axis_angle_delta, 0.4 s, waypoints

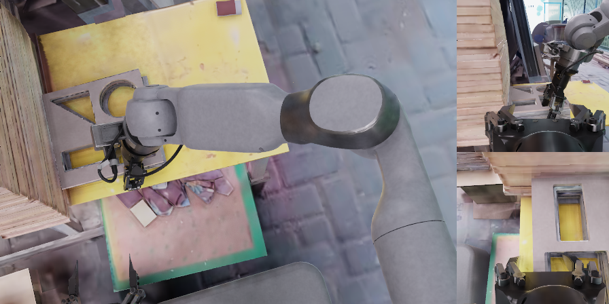R 487 147 18, -2 36 -93, 100 -1 -3, 70. L 299 195 187, 95 -16 -26, -17 -99 1, 88. Camera 171 10 1204, 24 -7 -97, -29 -96 0

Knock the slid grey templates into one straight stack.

right position: 0.5 -0.5 -0.2; rotation: -0.74 -0.45 -0.51 0.8; gripper: 6.9
